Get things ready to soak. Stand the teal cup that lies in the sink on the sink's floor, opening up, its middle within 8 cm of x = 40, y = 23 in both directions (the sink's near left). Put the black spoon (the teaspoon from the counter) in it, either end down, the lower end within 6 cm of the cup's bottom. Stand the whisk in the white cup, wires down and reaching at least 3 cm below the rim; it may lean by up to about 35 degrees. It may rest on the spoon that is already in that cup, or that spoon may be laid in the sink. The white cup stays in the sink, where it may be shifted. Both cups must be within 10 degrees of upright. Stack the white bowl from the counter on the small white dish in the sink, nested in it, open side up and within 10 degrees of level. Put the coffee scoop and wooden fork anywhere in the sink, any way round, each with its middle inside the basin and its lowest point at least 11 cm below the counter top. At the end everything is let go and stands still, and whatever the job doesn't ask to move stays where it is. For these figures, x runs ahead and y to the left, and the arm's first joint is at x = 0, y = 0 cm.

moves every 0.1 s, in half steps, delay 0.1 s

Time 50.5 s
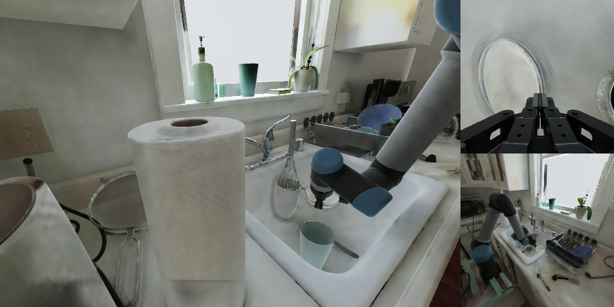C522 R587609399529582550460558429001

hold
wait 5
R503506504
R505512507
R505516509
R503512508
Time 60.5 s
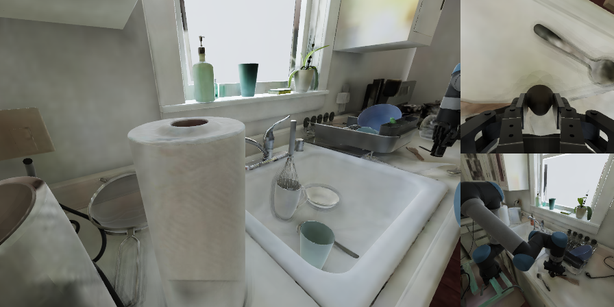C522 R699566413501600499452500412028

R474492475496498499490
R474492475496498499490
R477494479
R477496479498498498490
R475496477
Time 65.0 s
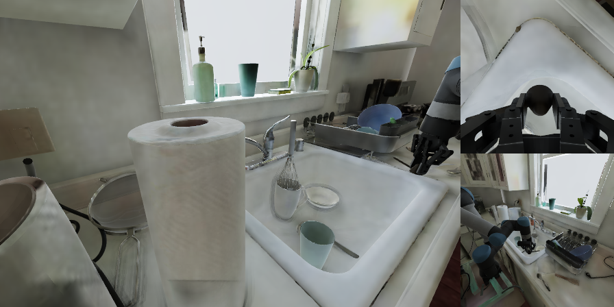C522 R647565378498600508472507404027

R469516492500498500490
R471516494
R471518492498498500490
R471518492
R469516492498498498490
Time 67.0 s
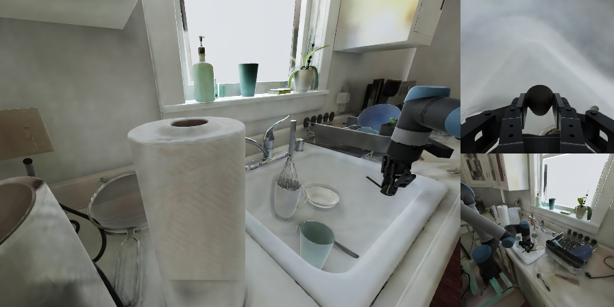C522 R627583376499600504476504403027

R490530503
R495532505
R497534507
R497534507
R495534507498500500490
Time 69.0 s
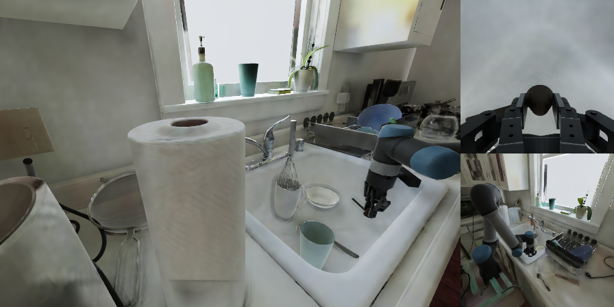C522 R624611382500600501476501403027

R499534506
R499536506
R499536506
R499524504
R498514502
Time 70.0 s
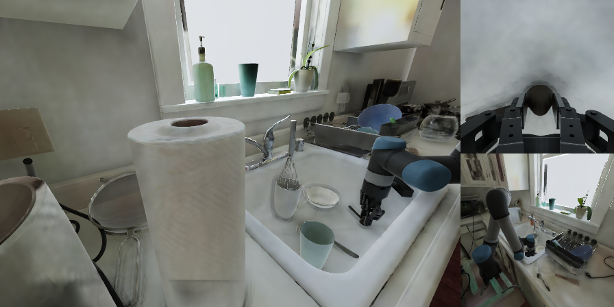C522 R624620383500600500475500403027

R498502500500500500514
R500502500500500500508
hold
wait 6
R500488500
R500476500
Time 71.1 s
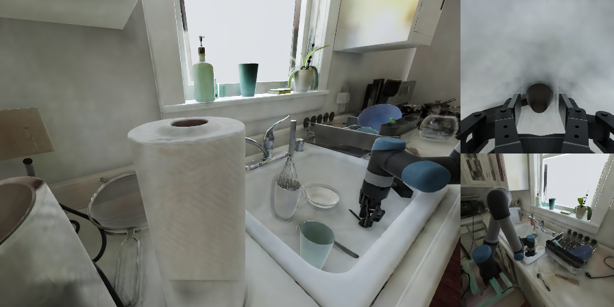C522 R624620383500600500475500403041

R500466500
R500466500502498500500
R500466500
R502466500
R502466498500498498500
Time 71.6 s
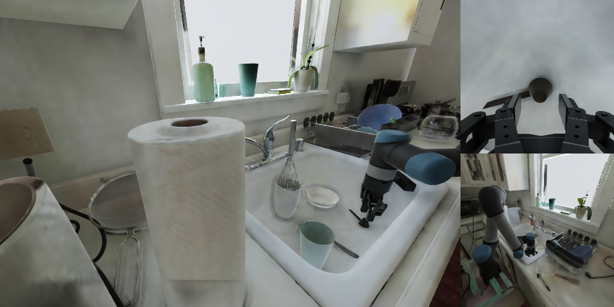C522 R624613384500600501476501403041

R502474498
R502474500504494497500
R504472499506492497500
R504466501507490495500
R504466499507492495500
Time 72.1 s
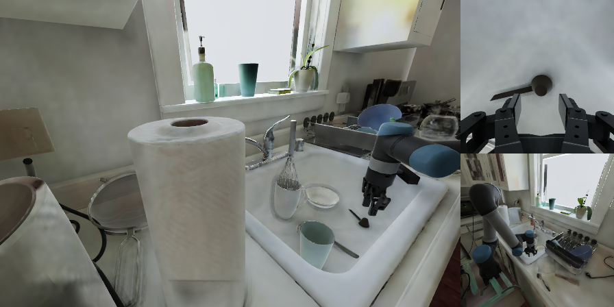C522 R624606384502600504480505402041

R504466499507490495500
R506466497508490497500
R506472497506492497500
R506474497506492497500
R508472497505490495500
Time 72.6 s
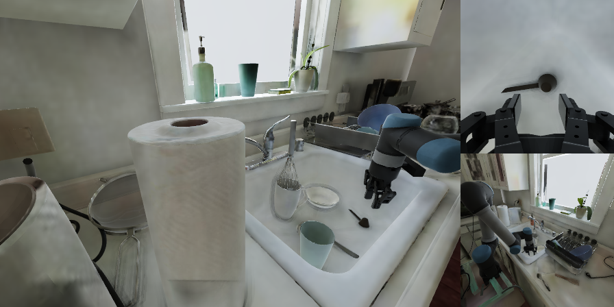C522 R625599385504599510487511401041

R508468497505488495500
R508468497507490495500
R508468499507490495500
R510468499507490495500
R506478499504492497500
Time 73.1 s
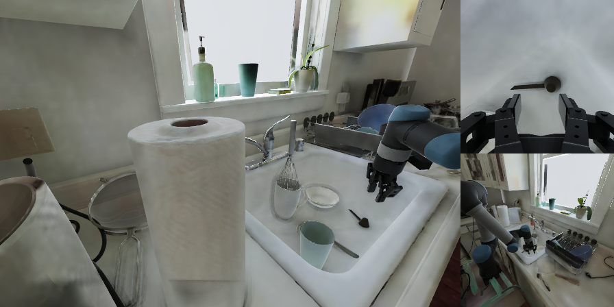C522 R627592385507598517496517402041

R508480497506492497511
R512478498505492495511
R516470500507490495510
R516470502507490495500
R514470500509488495500
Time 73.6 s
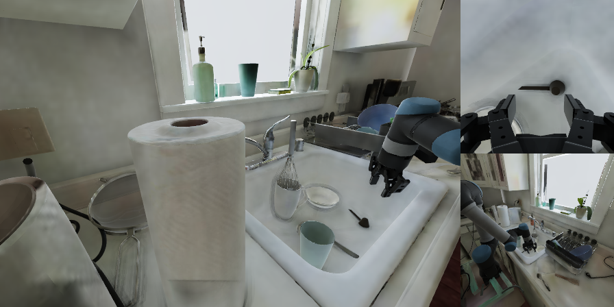C522 R629586385508597523503522403052

R514474500507490495500
R516474502507490495500
R519474503507490495500
R520472501509488495500
R520472501509488495500
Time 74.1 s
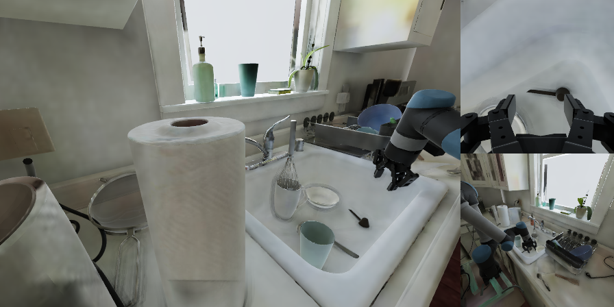C522 R633580386510595530513529405052

R521472503510488497500
R517476504508490497500
R519478503508490497500
R521478503507490495500
R525476504509490495500
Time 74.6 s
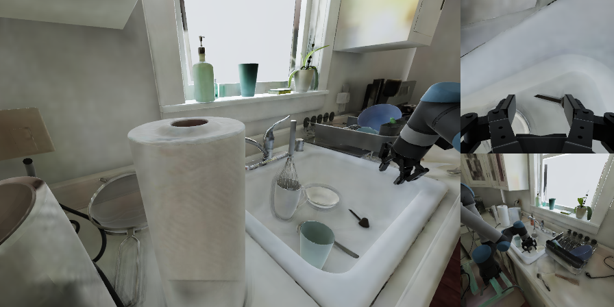C522 R637575387510592537521534408052

R523476505509490495500
R523476503509490495500
R521478503507490495500
R523482503508490497500
R525484504508490497500
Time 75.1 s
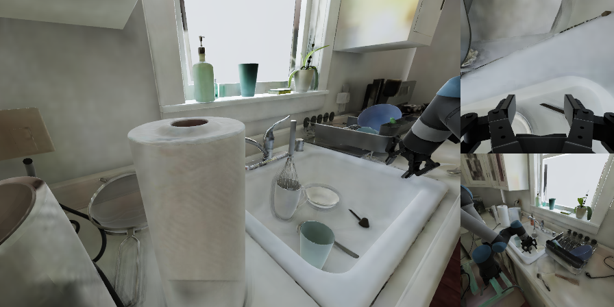C522 R642570389511589544530539413052

R527482504510490497500
R527480506509490495500
R527482504509488495500
R527482506507488495500
R518488501506492497500
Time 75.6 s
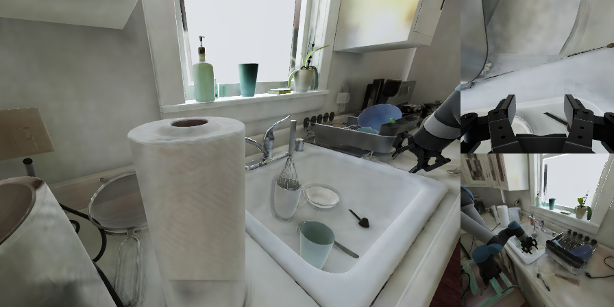C522 R648566390509586551539544419052

R514492502504496497500
R512494500504496497500
R517492504504494497500
R514492502504494497500
R514494502
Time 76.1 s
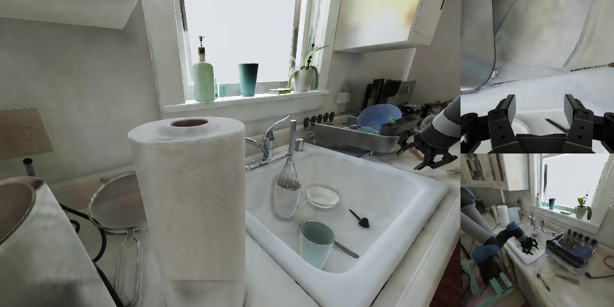C522 R651563391509584554543545422052

R510494501504496499500
R510494501
R508496499504496497500
R510496499
R508498501502496498500
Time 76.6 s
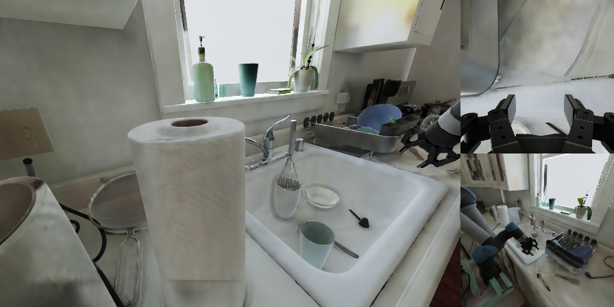C522 R653562391509582556546547424052

R508496501
R506498501
R506498499502498500500
R506498499
R506496499
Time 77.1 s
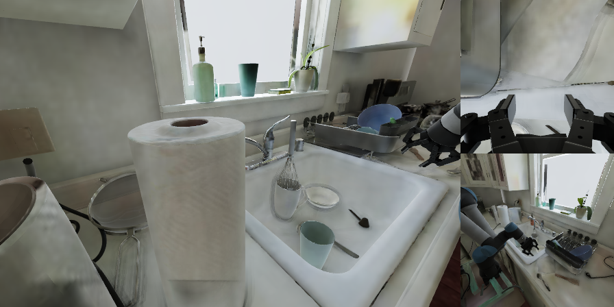C522 R655561392508582557547548426052

R504496499502498500500
R504498501
R504498501
R506498499500498498500
R506496499
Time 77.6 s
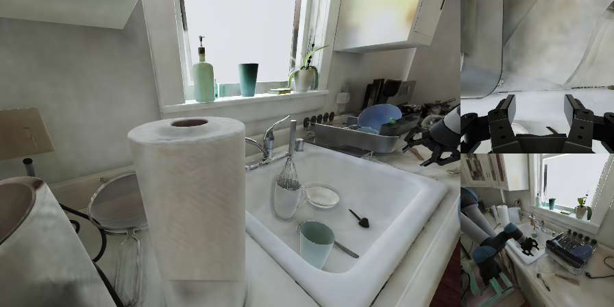C522 R656561392507581558548548427052

R506498499
R504498501502498500500
R504498499
hold
hold
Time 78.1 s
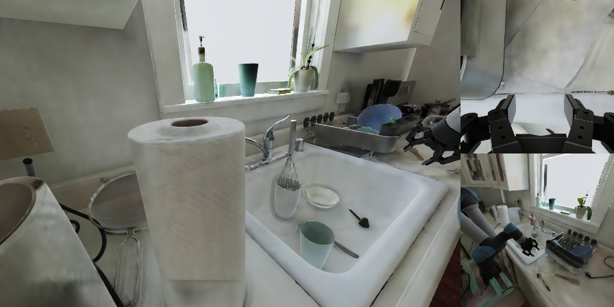C522 R657560392507580559550548428052

hold
hold
R505502503500498498500
R519500518503492492500
R540498537503484481500
R562498554506478471500
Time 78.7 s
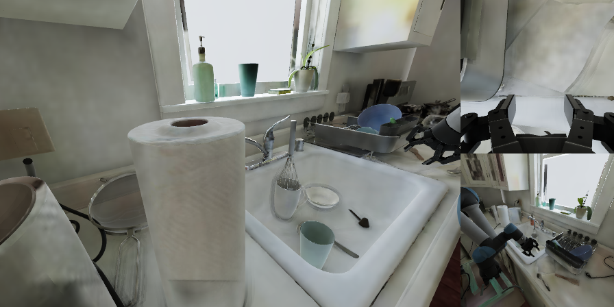C522 R660560395508579560555547431052

R578500564507472463500
R591504568508468458500
R601508568507466452500
R604516564505468451500
R601520556505470451500
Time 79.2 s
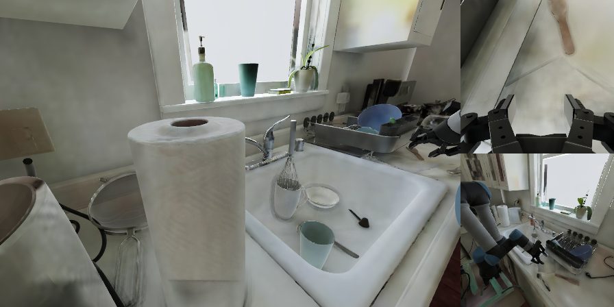C522 R680562409518572567582526450052

R593524545501472453500
R580522535500476460500
R562520525499482468500
R538512515501490480500
R519506507501496490500
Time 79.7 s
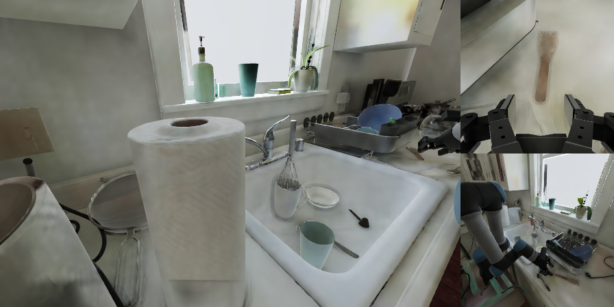C522 R696567416526565571594501465052

R507500503
hold
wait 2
R501508510
R503516518500498500500
R503522524
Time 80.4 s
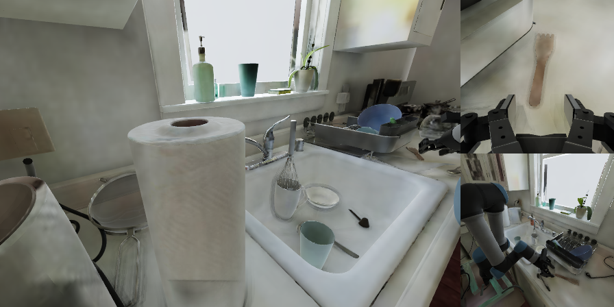C522 R697568418527565572594500465052

R503520524500496500500
R501518522
R501516520
R500512514
R502510512
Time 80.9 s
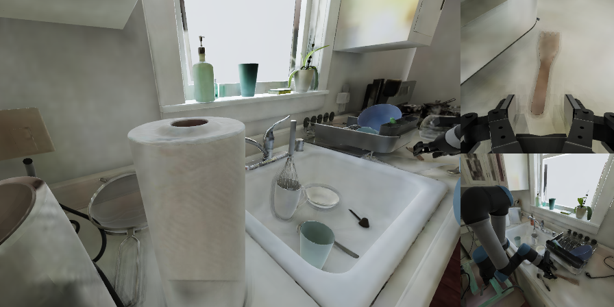C522 R698572422525565572594500467052

R502508512
R501506510
R501504508
R501502504502498500460
R500500502502498500460
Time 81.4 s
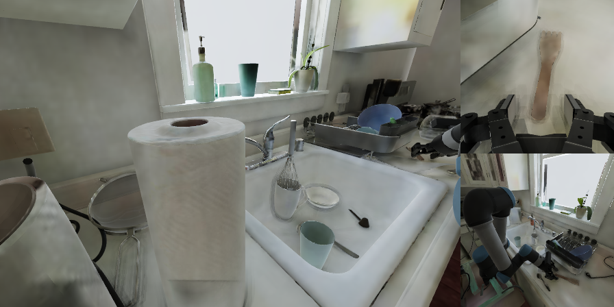C522 R698574424525565572594500467050

R500500500500500500460
R500500500500500500464
R500500500500500500478
R498500500500500500485
R498500500500500500485
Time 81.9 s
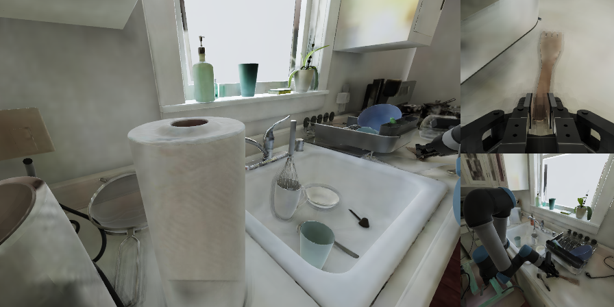C522 R698574424525564572595500468015

R500500500500500500485
hold
hold
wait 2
R500492500
R500486500
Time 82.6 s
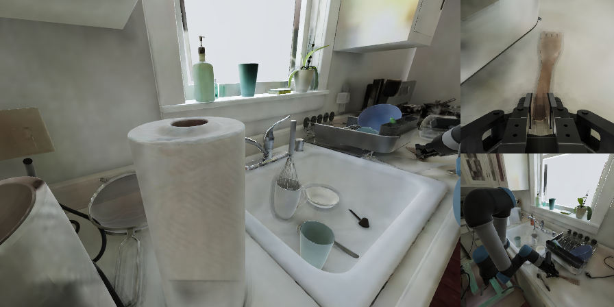C522 R698574424525564572595500468015

R503476495
R507472491
R508470487
R506476489
R505486493
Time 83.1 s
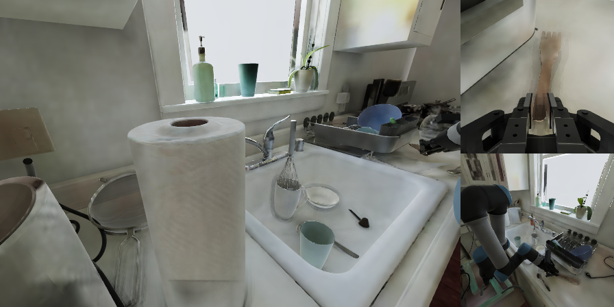C522 R699568422525564572595500468015

R502494498
hold
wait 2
R491498493494502501490
R482496484490506501490
R475492479488508502490
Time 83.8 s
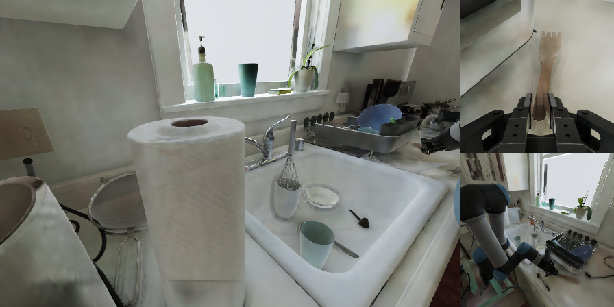C522 R698567421526567570594499466015

R475492479488508502490
R473492482486506502490
R480494485490506501490
R482492484494506501490
R481492482498506502490
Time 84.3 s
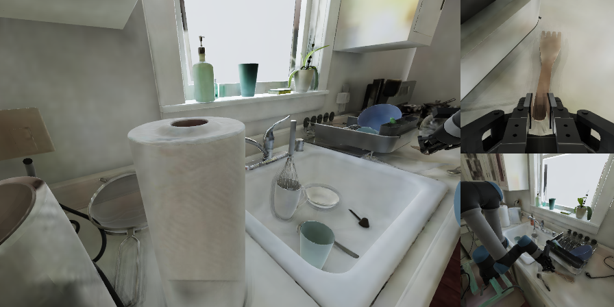C522 R693565417528572563592497461015

R476490477498508502490
R476492477498508502490
R476492477498508500490
R476492477498506500490
R481494481498506502490
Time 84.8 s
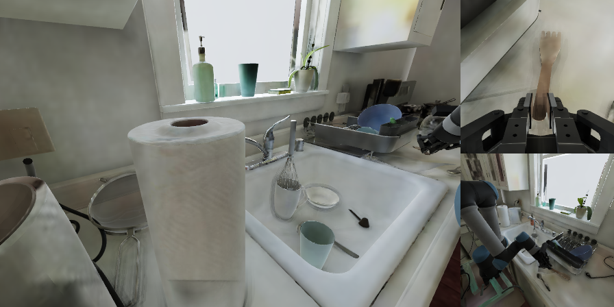C522 R688563412531573560590498456015

R483494480502506502490
R483496478504508501490
R478494475506508501490
R478492477506508501490
R480490477506508501490
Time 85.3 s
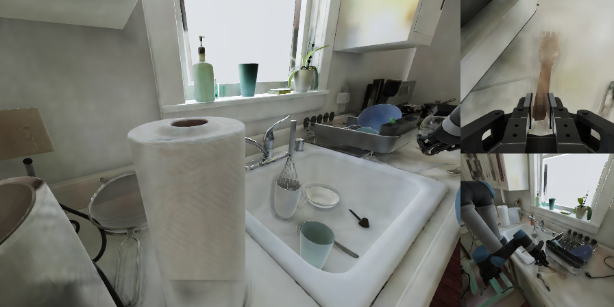C522 R684562407533572560587500451015

R480490477508508501490
R480490475508508501490
R483492480506506501490
R481494482506504499490
R479494483506504499490
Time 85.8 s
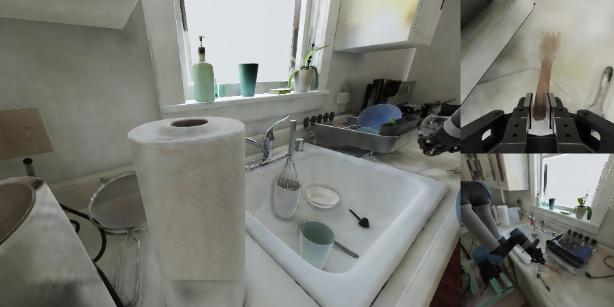C522 R680561402536570562585503447015

R475496477508506499490
R476494477506506499490
R476496477508506499490
R477494479506506499490
R475494479508506499490
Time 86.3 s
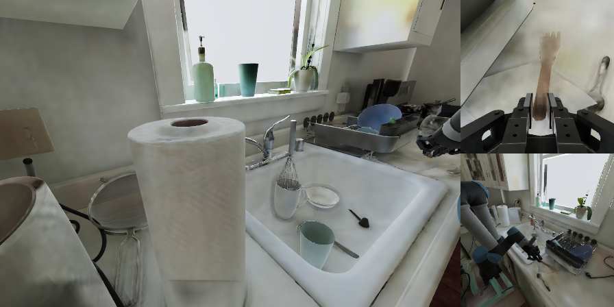C522 R674560397539566564582506443015

R480494485506504499490
R478498485
R476502487504502499490
R471502484
R471502484504504497490
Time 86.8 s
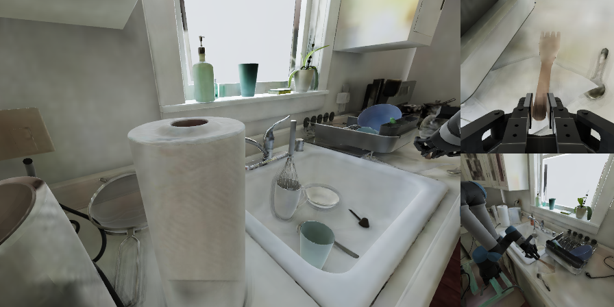C522 R669560393541564565581507442015

R471500484
R469502484504502497490
R471502484504502497490
R476502487
R476502489504502497490
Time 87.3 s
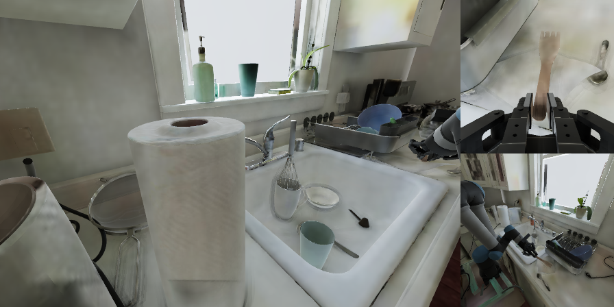C522 R663560390544562565580507440015

R472504490
R468506488
R468506488502500498490
R470506488
R470506488501500496490
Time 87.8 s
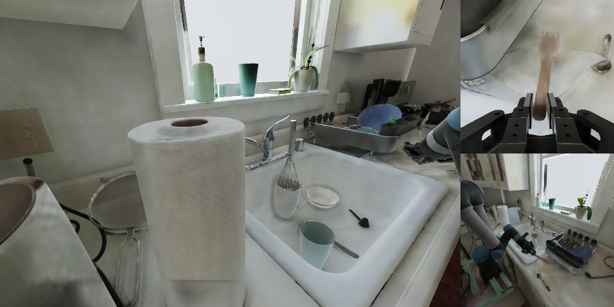C522 R656561387545560566580506440015

R470506488
R468506488501500496490
R470504490
R470504490501500496490
R470504490
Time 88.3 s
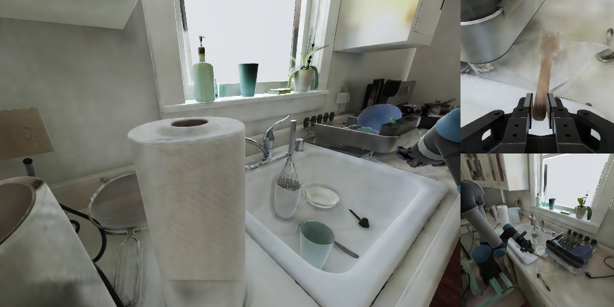C522 R650563385546559566580505440015

R468506490501500496490
R468506490
R468506490
R468504490502500498490
R471506492
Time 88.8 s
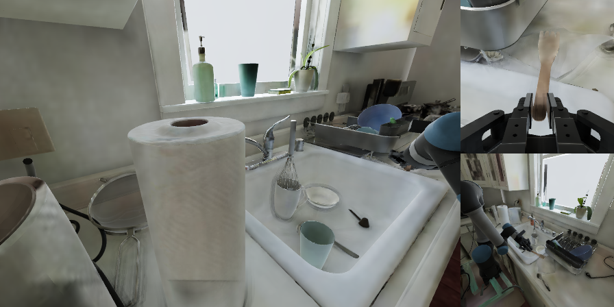C522 R643564382547557567580503440015

R470506490501500496490
R470506490
R468506490501500496490
R468506490
R468506490501500496490
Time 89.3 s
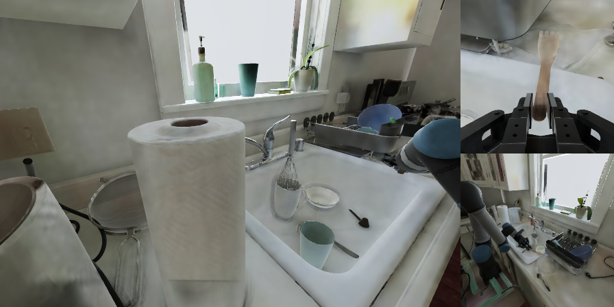C522 R636565379549555567580502440015

R468506490
R468506490502500498490
R468506490502500498490
R468506490
R468508490501502496490
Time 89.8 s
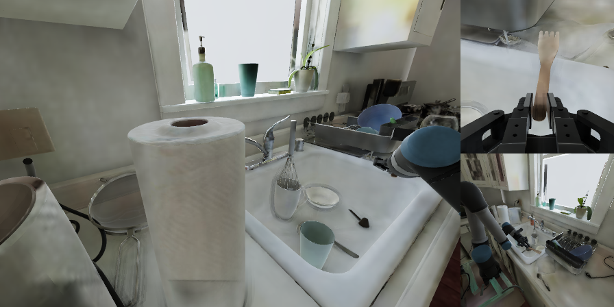C522 R629567377550554568580501440015

R468508490
R468508490
R470508490502500498490
R468508490
R468508490
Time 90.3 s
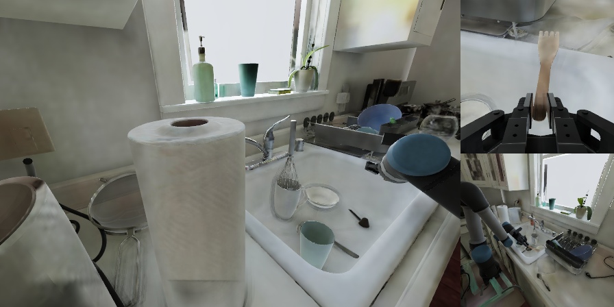C522 R622568374552552568580499440015

R473506494500500498490
R473510496
R473514498500502498490
R469518498
R471518498500504500490
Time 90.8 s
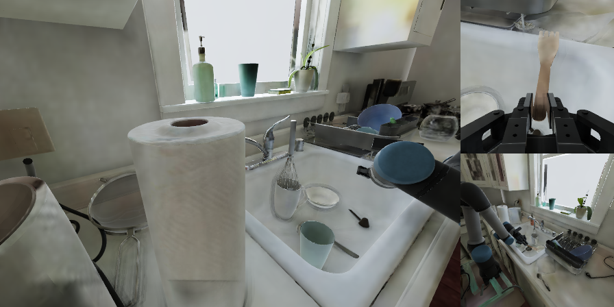C522 R616571373553552567579498439015

R471518498
R471518498498504500490
R475514497
R478518501498504502490
R480522505498504502490
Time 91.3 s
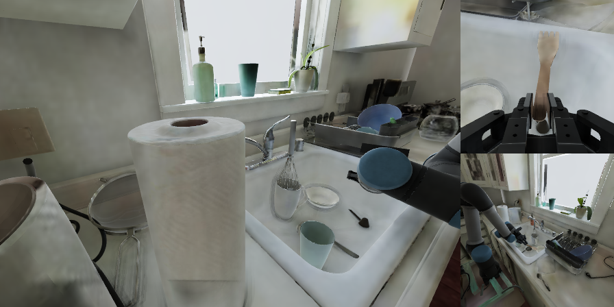C522 R610575373554553565578498437015

R479528509497506505490
R479528507496506503490
R479528507497506505490
R479528507496504503490
R479526507497504505490
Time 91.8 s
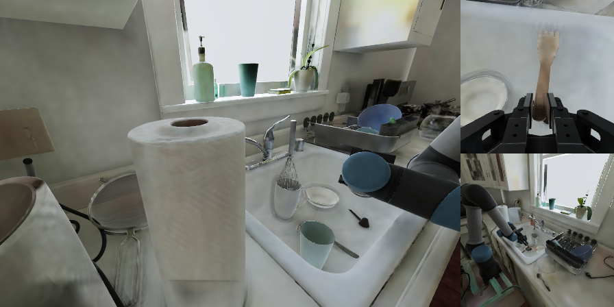C522 R606580374556556562575499434015

R481528509496504503490
R485528510497506505490
R488532512497506505490
R488532512497506507490
R488532514497506505490
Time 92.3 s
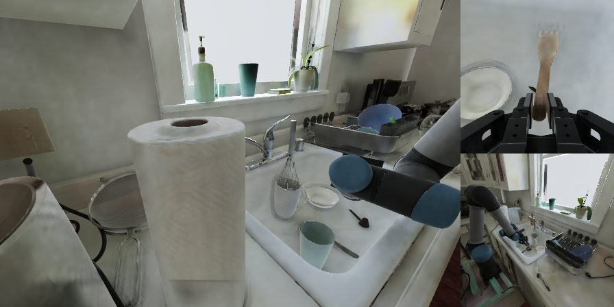C522 R603587376556559558572499431015

R486530514495506505490
R486530514495508505490
R488528512495506507490
R490530514497506507490
R490530514497506505490
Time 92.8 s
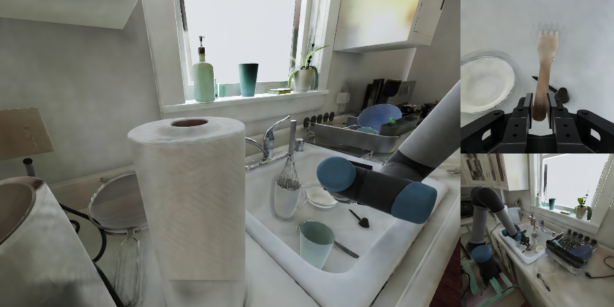C522 R600593379556564553569500428015

R488532514497508505490
R488530514497508505490
R488530514497506507490
R488530514495506505490
R488532512495506505490
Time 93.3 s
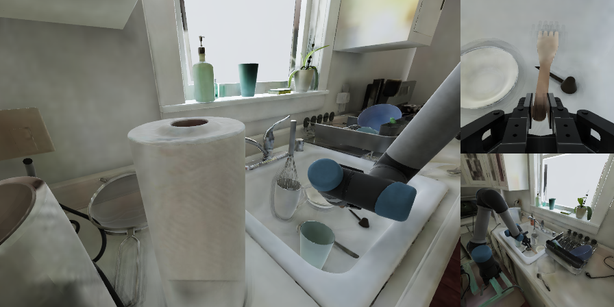C522 R598600382556567548565500424015

R488532514495506505490
R490532512497506505490
R490532512497506505490
R491532509499506504490
R492534511497504505490
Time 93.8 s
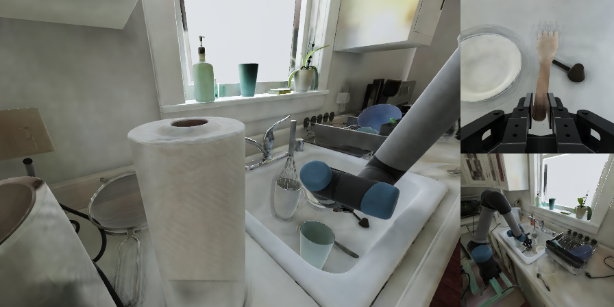C522 R595606384556570544562499421015

R492534511497504505490
R490534512497504505490
R491532509499506504490
R493526509
R495518507
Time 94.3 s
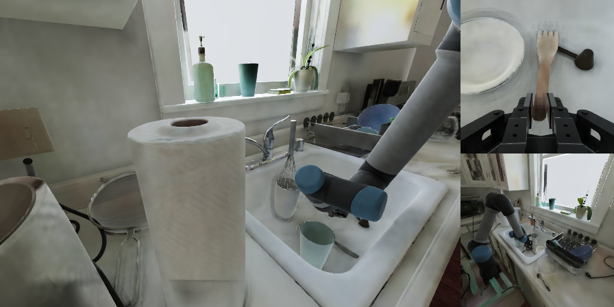C522 R594613386556573540559499419015

R497514505
R498512502
R498514502
R498508502500500502514
R498506502500500502514
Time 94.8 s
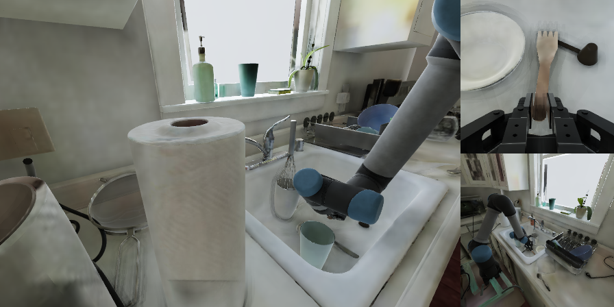C522 R594616386556573540559499419015

R498502502500500502514
R498502502500500500506
R500500500
hold
hold
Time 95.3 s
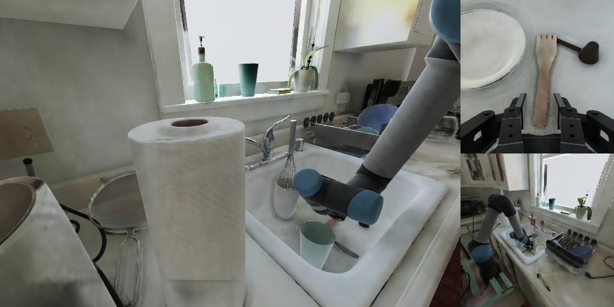C522 R593616386555573540559499419029

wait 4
R500488500
R500476498500502502500
R500468498500504502500
R501466496
R503466495500504500500
R503466495
R501474496500504500500
